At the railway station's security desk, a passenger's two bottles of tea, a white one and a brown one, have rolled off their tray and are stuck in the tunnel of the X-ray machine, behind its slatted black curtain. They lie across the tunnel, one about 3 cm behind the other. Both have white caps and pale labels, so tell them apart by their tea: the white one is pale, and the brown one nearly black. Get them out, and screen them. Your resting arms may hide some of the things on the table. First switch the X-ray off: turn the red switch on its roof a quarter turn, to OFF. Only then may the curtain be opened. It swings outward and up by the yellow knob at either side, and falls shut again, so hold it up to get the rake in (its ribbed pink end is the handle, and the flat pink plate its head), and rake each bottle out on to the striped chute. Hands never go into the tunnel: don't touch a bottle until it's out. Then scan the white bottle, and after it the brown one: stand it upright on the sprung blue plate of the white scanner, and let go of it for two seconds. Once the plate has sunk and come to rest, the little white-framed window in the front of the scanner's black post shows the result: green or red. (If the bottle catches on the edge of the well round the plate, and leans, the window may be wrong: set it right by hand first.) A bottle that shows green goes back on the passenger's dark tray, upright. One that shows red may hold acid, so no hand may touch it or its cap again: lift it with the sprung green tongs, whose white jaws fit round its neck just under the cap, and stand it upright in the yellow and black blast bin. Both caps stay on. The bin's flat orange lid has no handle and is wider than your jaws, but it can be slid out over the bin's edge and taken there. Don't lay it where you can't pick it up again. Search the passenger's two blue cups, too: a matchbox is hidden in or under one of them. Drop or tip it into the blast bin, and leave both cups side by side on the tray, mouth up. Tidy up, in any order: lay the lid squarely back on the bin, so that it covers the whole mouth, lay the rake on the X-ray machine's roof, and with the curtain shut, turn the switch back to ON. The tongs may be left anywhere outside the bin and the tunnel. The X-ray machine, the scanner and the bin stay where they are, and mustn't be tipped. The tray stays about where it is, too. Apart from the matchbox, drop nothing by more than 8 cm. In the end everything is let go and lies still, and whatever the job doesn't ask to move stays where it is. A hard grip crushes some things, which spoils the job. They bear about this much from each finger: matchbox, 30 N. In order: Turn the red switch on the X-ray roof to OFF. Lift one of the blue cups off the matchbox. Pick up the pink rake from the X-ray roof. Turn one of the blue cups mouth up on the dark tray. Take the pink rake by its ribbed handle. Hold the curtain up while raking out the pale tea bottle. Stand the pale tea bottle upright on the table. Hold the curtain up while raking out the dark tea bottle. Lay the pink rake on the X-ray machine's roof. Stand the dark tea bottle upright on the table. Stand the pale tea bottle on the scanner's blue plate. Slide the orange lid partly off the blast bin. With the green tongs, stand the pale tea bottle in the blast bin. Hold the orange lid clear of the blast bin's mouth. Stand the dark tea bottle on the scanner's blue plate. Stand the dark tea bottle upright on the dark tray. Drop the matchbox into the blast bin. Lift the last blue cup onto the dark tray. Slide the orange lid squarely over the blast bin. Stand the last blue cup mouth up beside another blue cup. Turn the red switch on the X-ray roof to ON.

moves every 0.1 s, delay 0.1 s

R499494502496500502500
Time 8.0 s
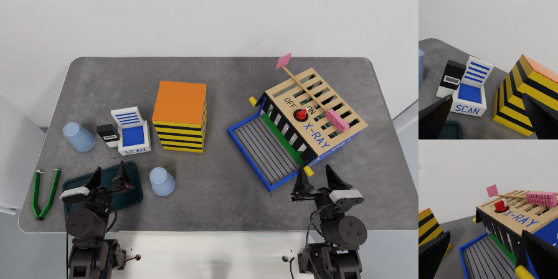C565 R569670308485502599595528514089 L430677313503513599586449504089

R498488505493501504500
R499478508488502507500
R500473510484504509500
R500474511482505511500
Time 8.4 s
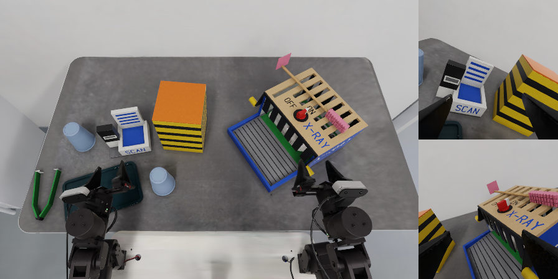C565 R568663310485513598594534510089 L430677313503513599586449504089

R500480512481506511500
R501487515480506510500
R501490516481507510500
R502494518481507510494 L498496498495501502500
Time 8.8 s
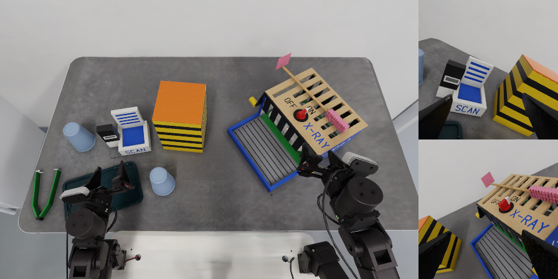C565 R567654316487534593589546496089 L430677313503513599586449504089

R503497519481507510494 L495492496490501504500
R504502521481507510488 L494487494485503507500
R503505522481507510491 L494487493481504509500
R504509525481508509488 L494488492480504510500
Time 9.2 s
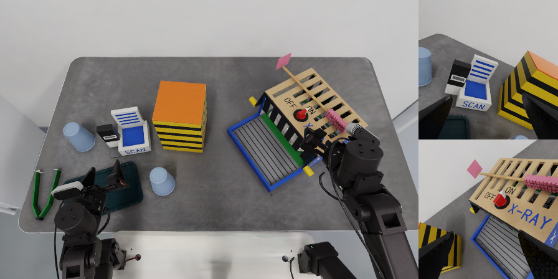C565 R567651323489552585583551479081 L428674312502524597587452510089

R504512526481508509492 L494489491480504510500
R505516527481509508488 L493489490479504509500
R505516527481509508491 L492488490479504509500
R506516527481510507488 L492489489479504509500
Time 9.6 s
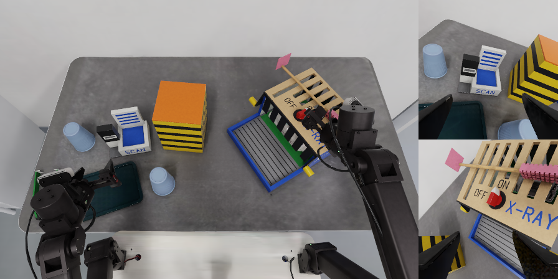C565 R568655336491572569574552456064 L424668308501551586593467518089

R506515525482510506492 L493490489481504509500
R504512515488508503495 L495495492487503507500
R504510512490507502492 L495496493489502506500
R504508512490507502492 L495494494489502505500
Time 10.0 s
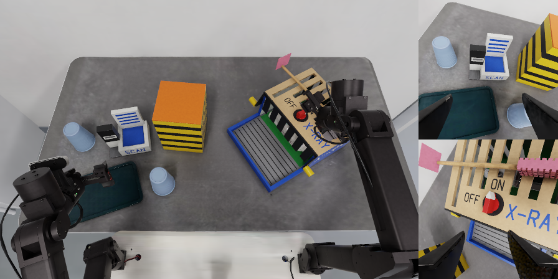C565 R569659344491583556566547441055 L422664305500566575596478519089

R505509513490507501495 L495493495490502505500
R506509509491506501500 L496495495491501504500
R505506506494505500500 L497497495493501503500
R505506505495504500495 L497497496494501503500
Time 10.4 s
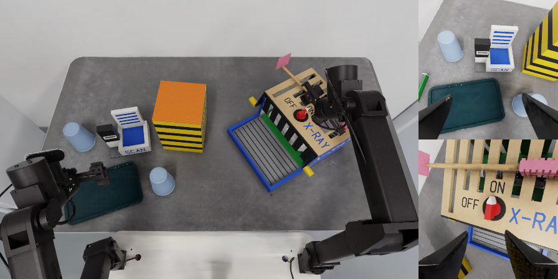C565 R569661350492588547561541432047 L420661303497575566597486520089

R504506505495504500495 L498497496494501504500
R505506506495504500500 L497496496494501504500
R505506505494504500500 L496495496493501503500
R505506505494504500500 L496495496493501503500
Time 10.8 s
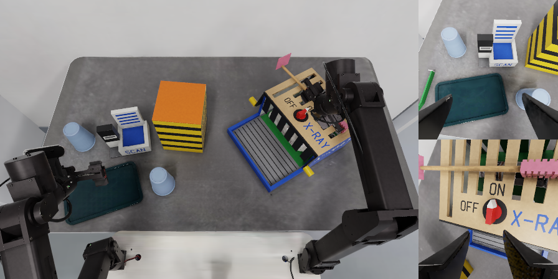C565 R570662352493590543558539429043 L419660302495580560598490520089

R504506502496503499500 L498498497496501503500
R503505500497502499500 L499500498
R503503500
R503503500
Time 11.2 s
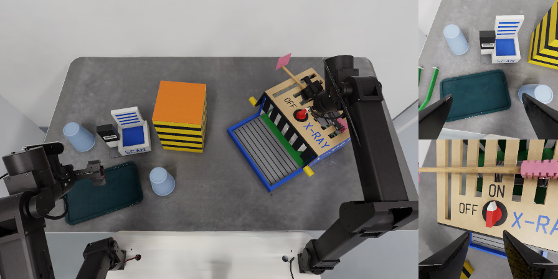C565 R570663354493591540557537427043 L418659301494582557598493520089

R503503500
R503503499
R503502500
R502501500
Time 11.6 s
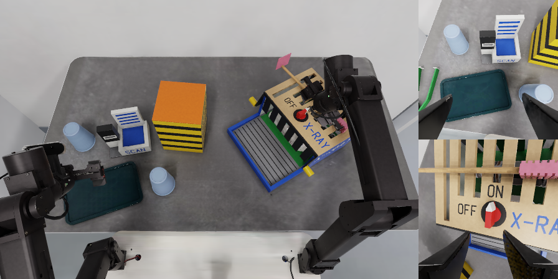C565 R571663354494592539557535426043 L418659301494582557598494520089

hold
hold
hold
R500508503499501500500 L506506500501499500500
R500516506497501500500 L512511499502499500500
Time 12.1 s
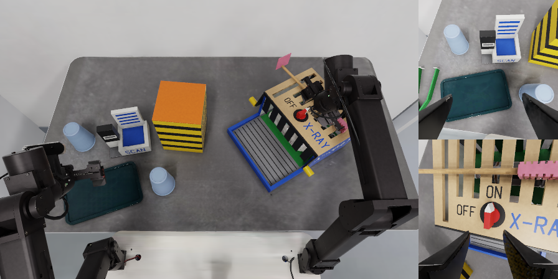C565 R571664354495592539556535425043 L419659301494582557598494519089

R500521508496501500500 L519518499505497500500
R500521508496501500500 L523522501507496500500
R500516507497501500500 L520520502507494500500
R500512506498500500500 L519520503507493500500
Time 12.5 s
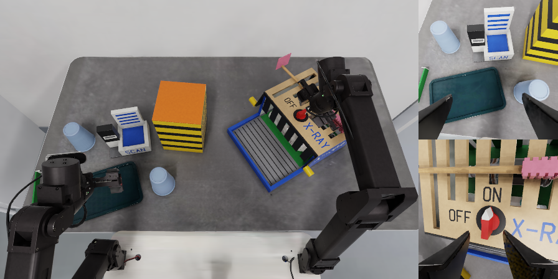C565 R571670356495594534556531423043 L426666300494580559599495516089

R500510505498500500500 L521521502508493500500
R500509505 L523523501508493500500
R500506503499500500500 L513514502507493499500
R500505503 L514515502507492499500
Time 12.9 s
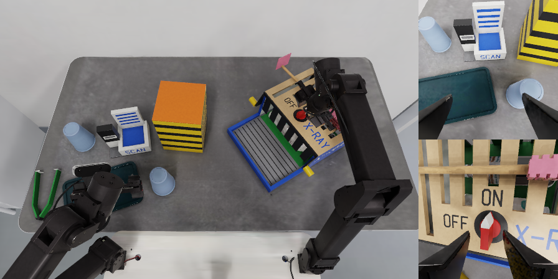C565 R571675358495595531555528422043 L436676300491576565598496519089

R500506503499500500500 L520519502507493500500
R500506503498500501500 L525525501508494501500
R500505502 L514514501507494499500
R500502500499500501465 L514514502507494499500
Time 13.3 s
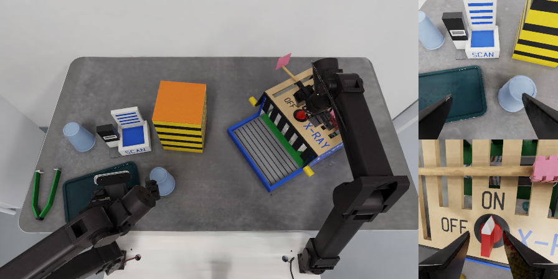C565 R571677359496595530555527421043 L445684300487571569598496522089

R498500500500500501465 L519518502508495500500
R498500500500500501478 L525525500508495501500
R497500501501500501495 L516514501507495499500
R497500501501500501495 L516514502507495499500
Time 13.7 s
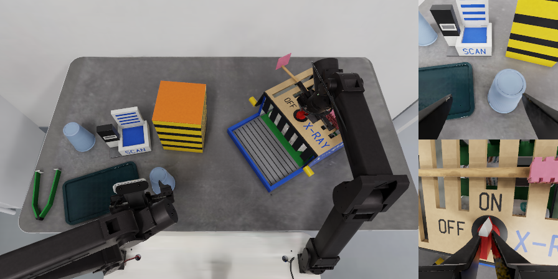C565 R572677358496596529555526421014 L453691300484566573597496525089

R497500502501500501494 L520518502508495500500
R497500502 L515516501506497501500
R498500502 L510510501506497500500
R498500501 L509509502506497500500
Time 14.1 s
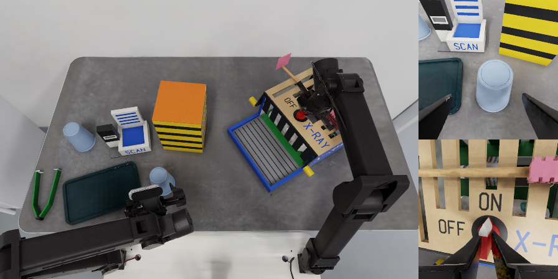C565 R572677358496596529555526420014 L460698300482562576596494527089

R498500501 L506507501504498501500
L500501501503498500500
L497498502503499501500
L497498502
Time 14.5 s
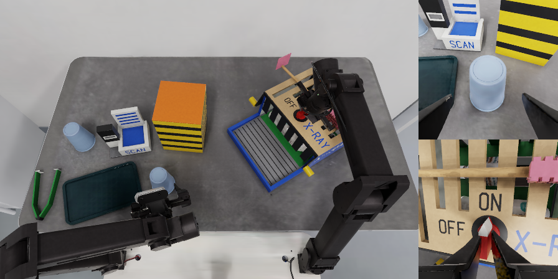C565 R572677358496596529554526420014 L462700300481560578595493529089

R499500501500492498490 L497498501
R499500501500485496490 L496499501
R499500501500473491490 L497499501
R500500501501464488490 L498500500
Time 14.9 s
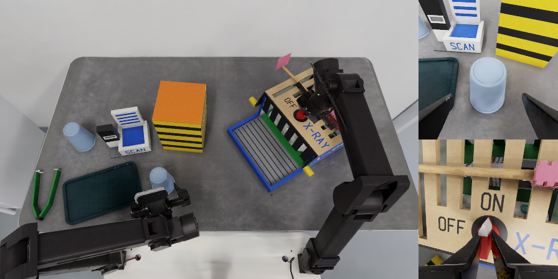C565 R572677358496596529563525426014 L462700300481559579595493529089

R500500501501459486490
R500500501501458485490
R500499501501458485490
R501500501500458485504
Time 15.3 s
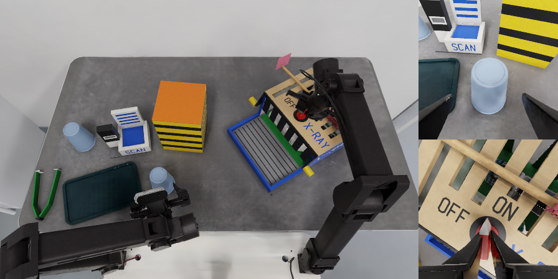C565 R572678356497596528592514464012 L462700300480558579595493529089

R501500501500458485500
R501499500500459486500
R501499500500459486500
R500499500500458486500
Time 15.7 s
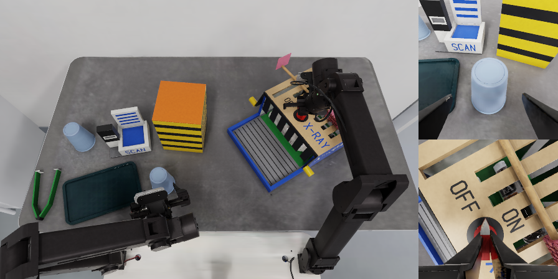C565 R573678355498596527600500508010 L462700300480558579595493529089

R502500500501465487500
R502499500501472489500
R502499500501484492500
R503499500500492495500
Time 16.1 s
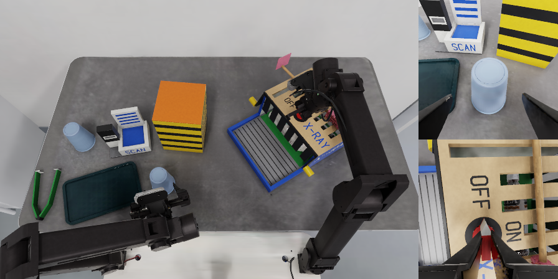C565 R574678355498596527586488549012 L462700300480558579595493529089

R502499500500496497525
R502499500500498497525
R502500498499499498517
R504501496
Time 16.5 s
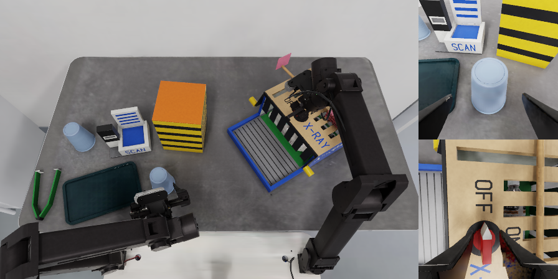C565 R574678356498596529583485553034 L462700300480558579595493529089

R503501496
R503501497
R502500499
R502493497
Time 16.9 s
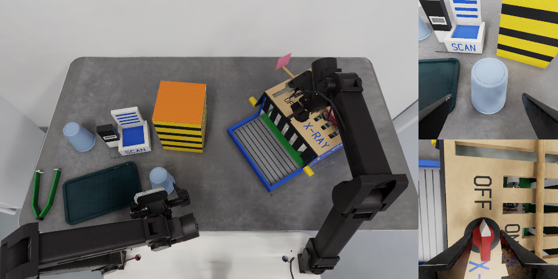C565 R575678355500596527583485554036 L462700300480558579595493529089

R503485496501500500500
R515481500
R524481503502500500500
R520488503
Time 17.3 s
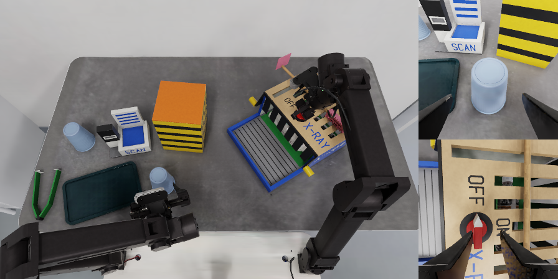C565 R577674355500596528583484553036 L462700300480558579595493529089

R516494503
R513495504500499501500
R514495504
R512496503
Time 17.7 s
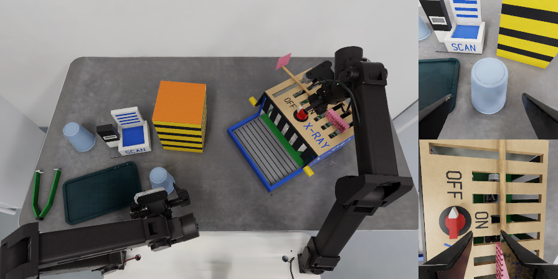C565 R585670357501595530583483553036 L462700300480558579595493529089

R507497503501499501500
R505498502
R505497503
R505497503
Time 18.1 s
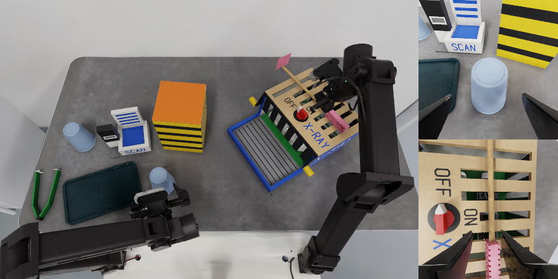C565 R590668358501595531583482552036 L462700300480558579595493529089

R505498502
R505498501
R502499500
hold
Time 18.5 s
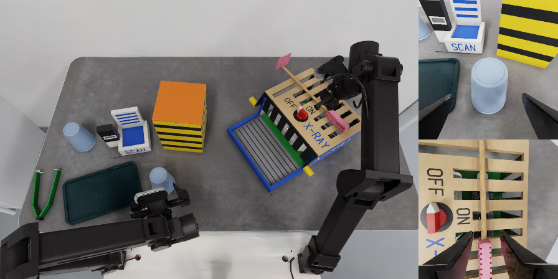C565 R592667359501595531583482552036 L462700300480558579595493529089

R497501500
R497501501
R498501501
hold
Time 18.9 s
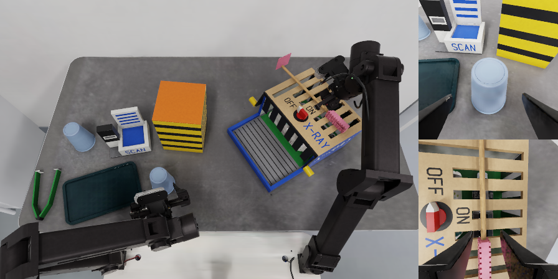C565 R592667359501595531583482552036 L462700300480558579595493529089

hold
hold
hold
L498507507
L497514514
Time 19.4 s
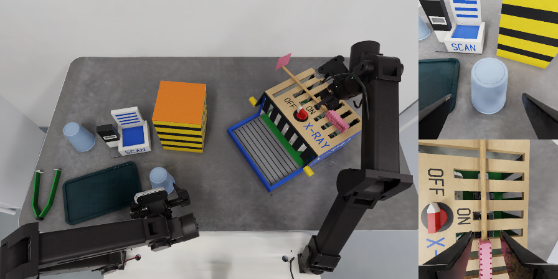C565 R592667359500595531583483553036 L462700300480558579595493529089

L498518519
L501519520
L502517517
L503515515
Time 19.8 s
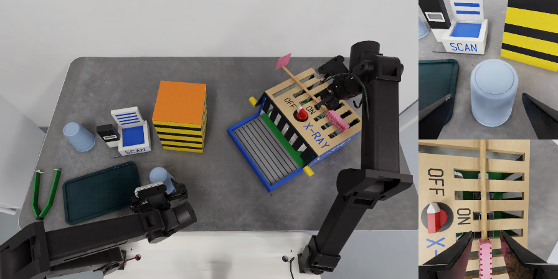C565 R592667359500595531583483553036 L459707307478557579595494531089

L503511512
L503510510
L504506505500501499472
L504503502499501499472
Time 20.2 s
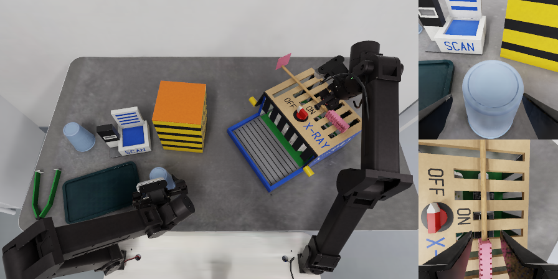C565 R592667359500595531583483553036 L458710311479557579595494530089

L503500501499501498484
L503500501500501498494
L503500501500501498494
L503500501500501499494
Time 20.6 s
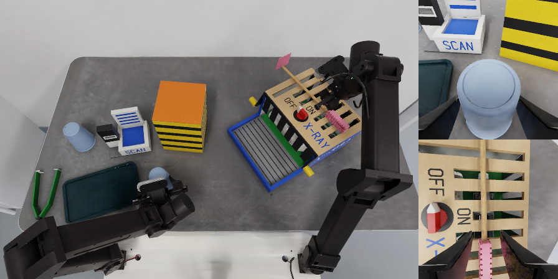C565 R592667359500595531583483553036 L459711311479558579595494530068

L502491500499501499504
L502483500
L500472501
L499467500
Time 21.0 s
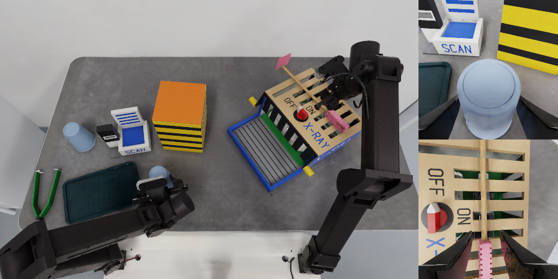C565 R592667359500595531583483553036 L459708311481558579596493529068

L498467499
L498472499
L498484499
L498494499
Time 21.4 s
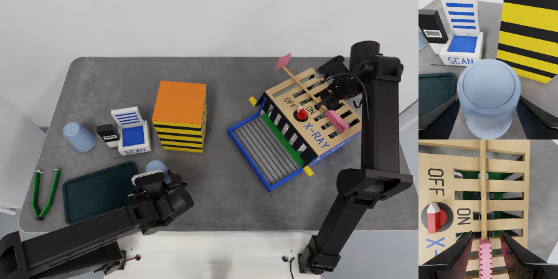C565 R592667359500595531583483553036 L459696311481559579596493528068

L499498499
hold
hold
L500498501
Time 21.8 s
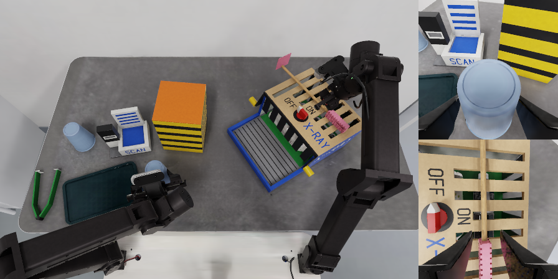C565 R592667359500595531583483553036 L459695311480559578596494528068

L500498501
hold
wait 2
R500508502 L495500500496497501500
R500516505 L490501500491494502500
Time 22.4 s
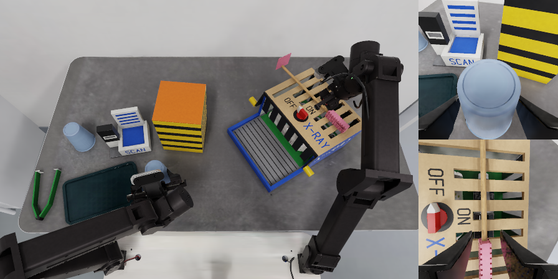C565 R592668359500595531583483553036 L459695311480559578595494529068

R499520508 L485504498485492503500
R499518510 L482506496481491503500
R499514509 L480506495479491501500
R500511508 L480506494479490500500
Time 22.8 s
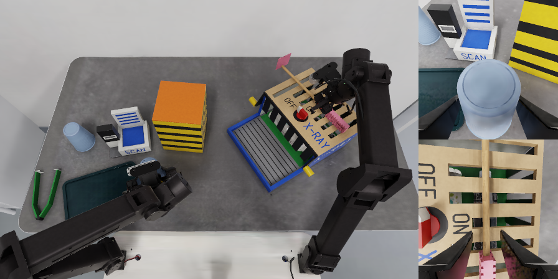C565 R592676361499596529583484553036 L455694311472568568592500538068

R500507506 L481506494479490499500
R499506505 L482507493479490498500
R499503503502501500464 L482506493480490496500
R499500501501501500464 L482505493480491495500
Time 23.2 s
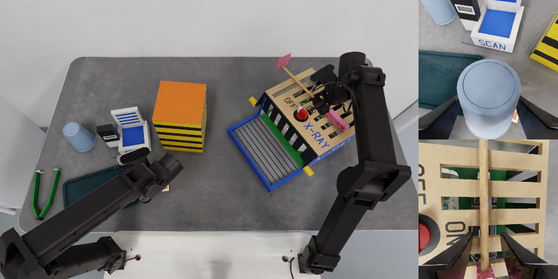C565 R592680363500595530583484553029 L447695310465584542585509552068

R499497500501501500478 L483505493482490493500
R500496500501501500492 L484505493483490491500
R500496500501501500492 L484506493484490489500
R500496500501501500492 L485505494485489488500
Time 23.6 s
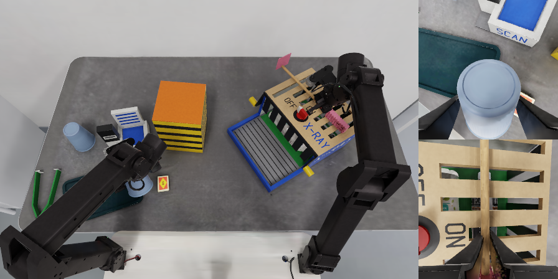C565 R592681363499595530583484553009 L440695309470593520577511563068

R500496500 L486506494486489488500
R500496501 L487506493486489487500
R499490501503502502492 L487506493487489487500
R498484500505505503492 L488506494487489486500
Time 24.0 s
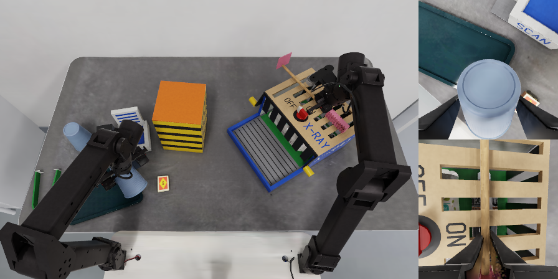C565 R592680363500595530583484553009 L435696309480598504568511572068

R495472498507509507492 L489507494488489486500
R492465497509511511492 L490507494488489485500
R493476498506508509492 L496505494492494490500
R487480496506509510492 L496505495492493489500
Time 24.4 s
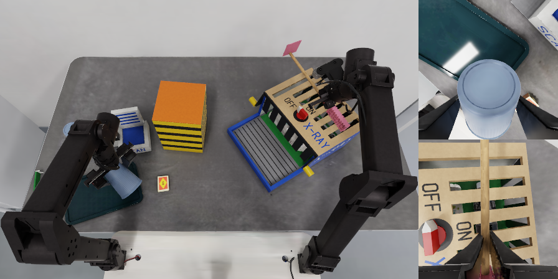C565 R589670362496592539590486542009 L429698308498599489556510582068

R480481493507511513492 L494506495491491487500
R470481491509512516492 L490508495490488485500
R465484492510512516492 L492508494491488484500
R476493496507509511492 L497505495494492488500
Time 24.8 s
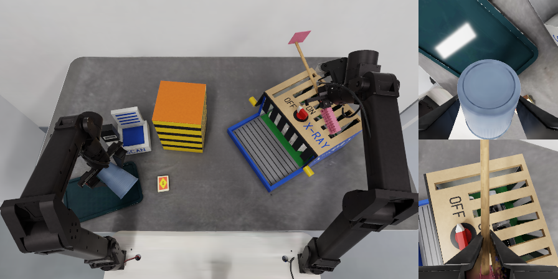C565 R581664358488587547596497529009 L425700308513597482546510588068

R476496496506508511492 L498504496495493489500
R472498493506509513492 L497505496494491488500
R472497493506507512492 L496506496494491489500
R470495494506506513492 L497506496495491488500
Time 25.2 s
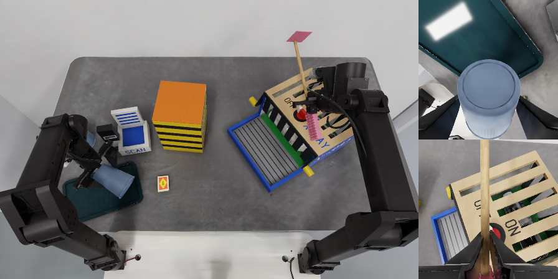C565 R572664355483583552598508519009 L423701308525595480537510592068

R469496493505508514492 L497506497496490486500
R472496494504507513492 L498505497497491487500
R471495494505506514492 L498505497498490488500
R469496493505507515492 L498505497499488486500
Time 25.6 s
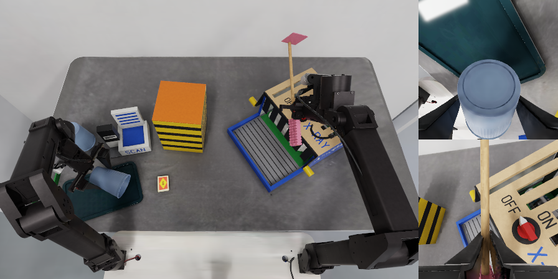C565 R558663350473577558596525511009 L419704308539590481526509596068

R472495494504506513492 L499506497498490487500
R472494494503506514492 L499506498499490488500
R470495492503506516492 L498506499501488487500
R473496493502505514492 L498506499501489488500
